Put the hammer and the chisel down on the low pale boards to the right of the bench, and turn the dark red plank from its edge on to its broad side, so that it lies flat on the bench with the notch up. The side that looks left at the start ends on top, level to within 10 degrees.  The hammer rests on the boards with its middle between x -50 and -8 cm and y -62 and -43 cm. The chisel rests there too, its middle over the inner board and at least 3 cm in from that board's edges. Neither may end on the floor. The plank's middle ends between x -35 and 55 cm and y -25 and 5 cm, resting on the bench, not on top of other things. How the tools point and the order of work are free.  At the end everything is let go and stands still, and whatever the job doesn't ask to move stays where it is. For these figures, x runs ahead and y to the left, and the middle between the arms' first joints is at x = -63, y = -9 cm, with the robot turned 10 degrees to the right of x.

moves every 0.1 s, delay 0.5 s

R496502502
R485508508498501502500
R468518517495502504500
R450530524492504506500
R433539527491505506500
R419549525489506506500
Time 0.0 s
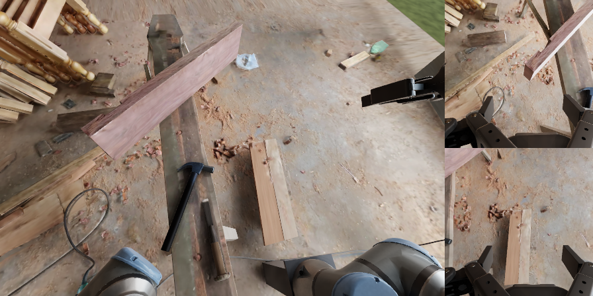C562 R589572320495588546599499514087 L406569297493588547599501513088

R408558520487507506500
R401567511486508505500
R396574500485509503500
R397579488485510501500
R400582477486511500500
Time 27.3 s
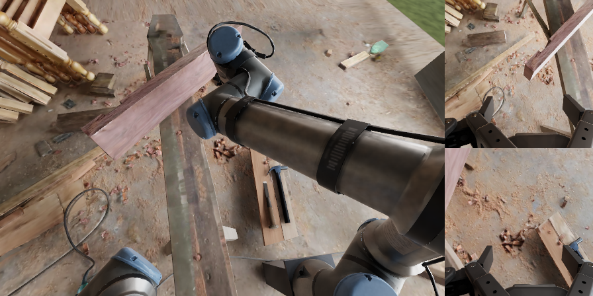C562 R524633381524588541591494458087 L406569297493588547599501513088

hold
hold
hold
hold
R498500503
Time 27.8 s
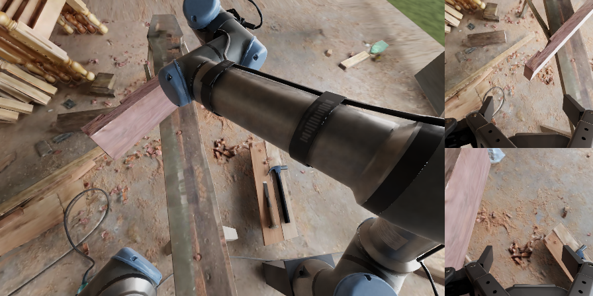C562 R516619392529585545587496451087 L406569297493588547599501513088

R491498513501501499500
R481495526502502499500
R472493539504503499500
R466494547504504499500
R464497552504505498500
R464499553505505498500
R466503551505505498500
R470505547505504499500
R475507540504504499500
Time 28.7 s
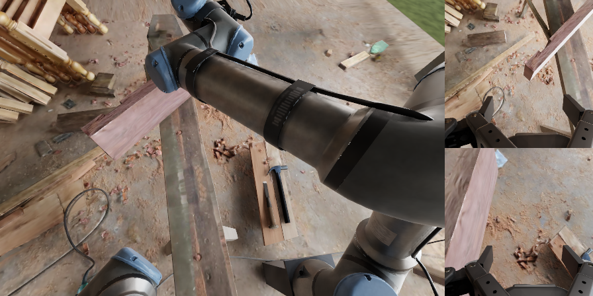C562 R509618402531583546586496449087 L406569297493588547599501513088

R481508532504504499500
R487508524503503499500
R492506514
R497503506
hold
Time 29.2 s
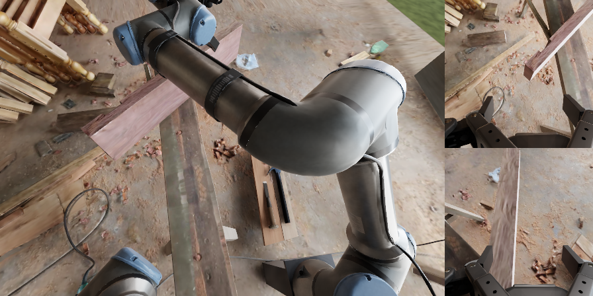C562 R494618424536579550582499443087 L406569297493588547599501513088

hold
hold
hold
R501504500500501499490
R501508500500501499490
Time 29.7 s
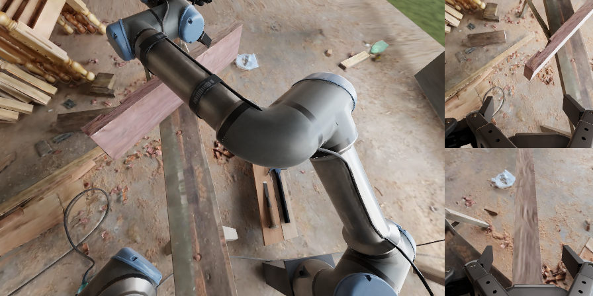C562 R489620432538577551580500440087 L406569297493588547599501513088

R501513500501501500491
R500516499
R501517498
R500510499
R500510499
R499511500
R500516499
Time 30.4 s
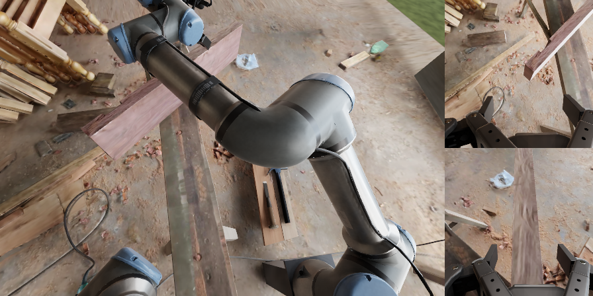C562 R489624433539577551580499440077 L406569297493588547599501513088

R499511500
R500510499500500499483
R499508500500500499483
R504505496503500503475
R507503493505500507490
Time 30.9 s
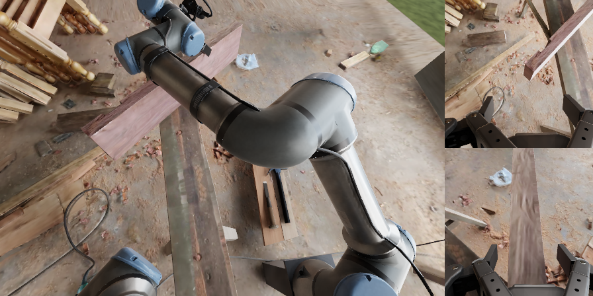C562 R490630432539577551580500440077 L406569297493588547599501513088

R512499489507499510492
R510496492505500507500
R511496492506500507500
R510498492506500508500
R513498490507500510500
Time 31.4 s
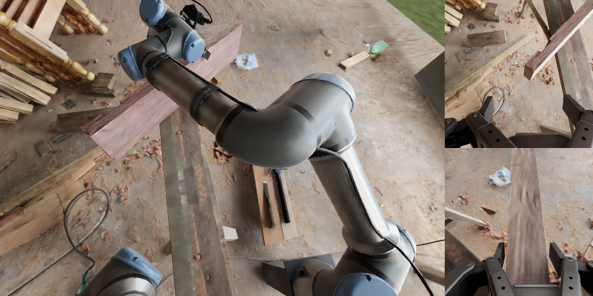C562 R490634432538576553580502439056 L406569297493588547599501513088

R510498492505500508500
R510498492506500507500
R510499492507500508500
R512500490508500509500
R509499492506500508500
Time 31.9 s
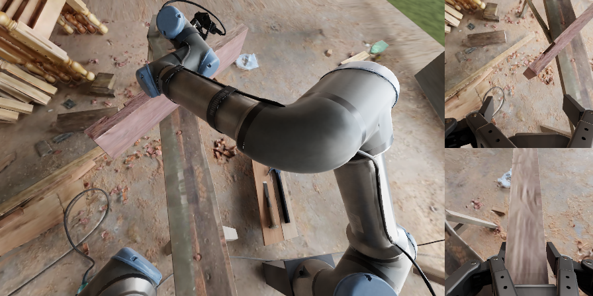C562 R495635428528575560579518441052 L406569297493588547599501513088

R509499492506500508500
R509500492506500509500
R512502490507500510500
R508500493506500507500
R508501493506499507500
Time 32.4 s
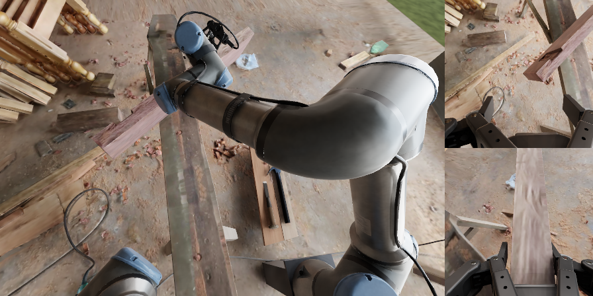C562 R500635424519572567575533443052 L406569297493588547599501513088

R508501493507499508500
R510503490508499510500
R507500493506500508500
R506500494506500508500
R507501494506500509500
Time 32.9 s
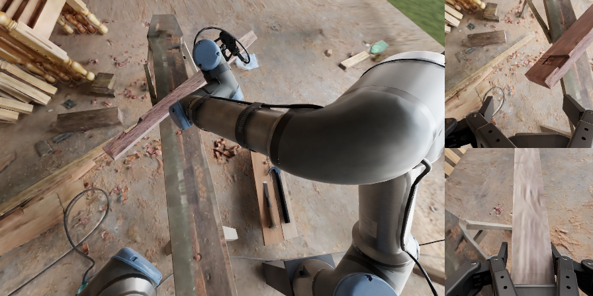C562 R505637421511567573570547447052 L406569297493588547599501513088

R510503491508500511500
R507503493506500508500
R507502493507500507460
R506501492509500508460
R508502490510499509460
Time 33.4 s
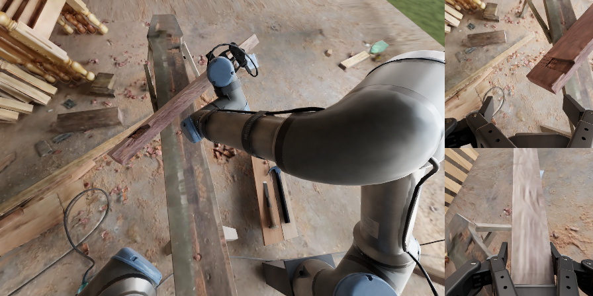C562 R509639418502561579564560452052 L406569297493588547599501513088

R507502491512498510460
R506501492513497511460
R500500500510496509460
R494499508506494506490
R489497515503493503490
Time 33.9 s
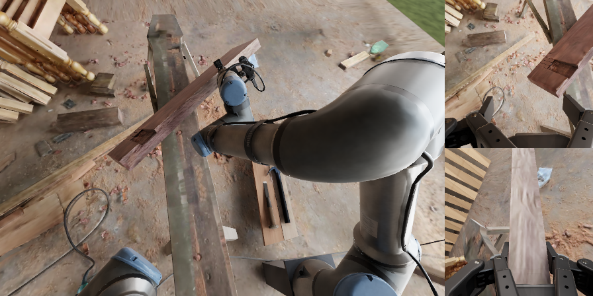C562 R513642414495552586555573459046 L406569297493588547599501513088

R489496515503493504490
R492495510502495503490
R492495510502495503490
R490495511502495502490
R487495514502493502490
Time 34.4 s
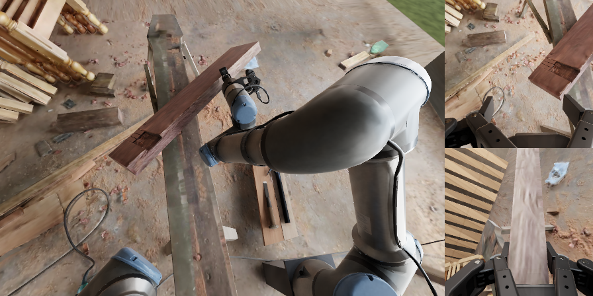C562 R514645414485539591548583472046 L406569297493588547599501513088

R488496513502493503490
R491495509502495502490
R491495509502495502490
R489495510502495502490
R486496513502493503490
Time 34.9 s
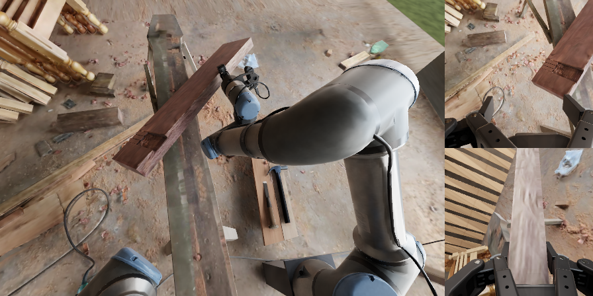C562 R511646419477538590548585477046 L406569297493588547599501513088

R487495513502493503490
R490495509502495502490
R490495508502495502490
R489495509502495502490
R486495511501493502490
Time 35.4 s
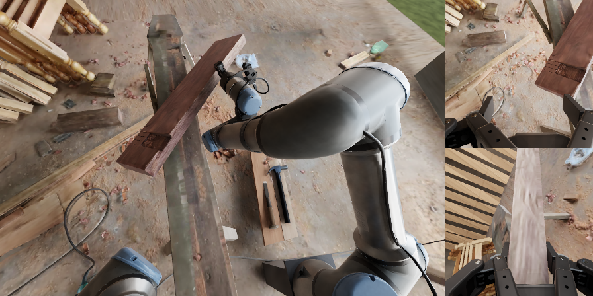C562 R507646424468536588548586482046 L406569297493588547599501513088

R486495512501493502490
R490495508501495502490
R489495508502495502490
R488495508502495502490
R485495511502494502490
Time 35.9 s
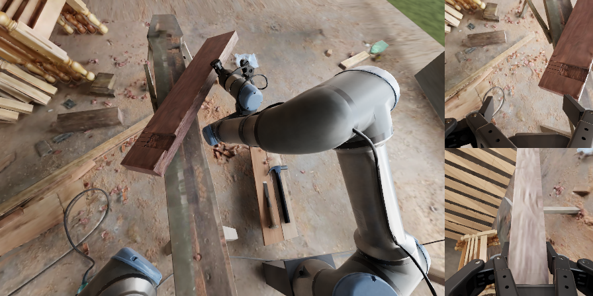C562 R503647428460534585547587487046 L406569297493588547599501513088

R485495510501494502490
R489494507501495502490
R488495507501495502490
R487495507502494502490
R484495510502493502490
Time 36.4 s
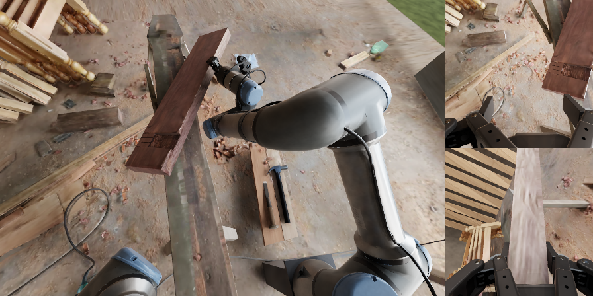C562 R498648432453533582546588491046 L406569297493588547599501513088

R484495509502493503490
R488494506501496502490
R488494506501496502490
R487494506501495502490
R483494509502493503490
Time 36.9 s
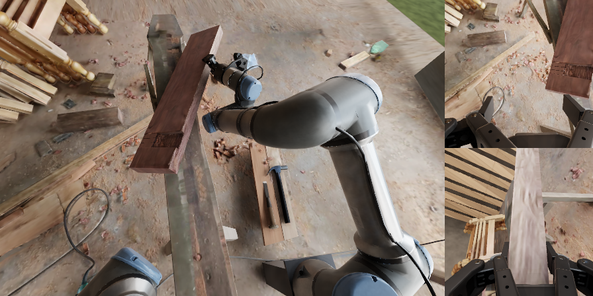C562 R493648436446532578545589495046 L406569297493588547599501513088

R484495508501493503490
R488494506501495502490
R488495505501495502490
R487495505502495502490
R483495507502493503490
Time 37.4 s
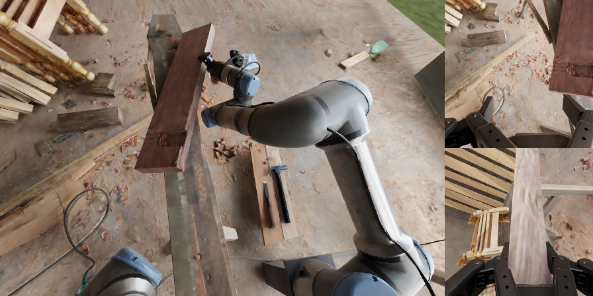C562 R487649440438530573543590499046 L406569297493588547599501513088

R483495507501493503490
R487495505501495502490
R488495504501495502490
R487495504501495503490
R483496506501493503490
